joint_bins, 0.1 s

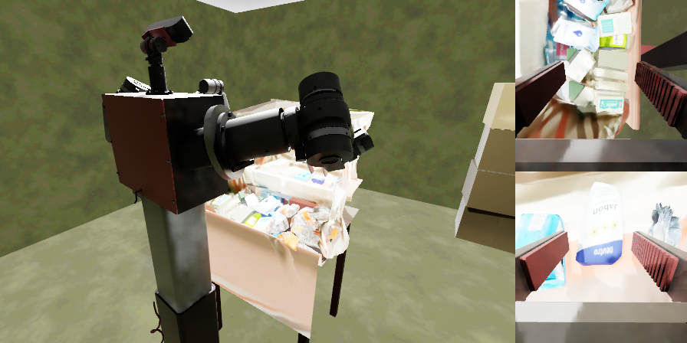R joints -30 84 71 -66 10 91 46, 688 -108 62, 53 -9 -84, -9 -99 5, 71. L joints 26 61 -58 -106 -79 101 1, 390 165 141, 0 -35 -94, -100 -8 3, 77. Camera -430 -635 506, 72 60 -34, 64 -77 0

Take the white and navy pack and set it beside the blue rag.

124 125 126 105 130 141 132 213 128 128 128 128 128 128 128 232
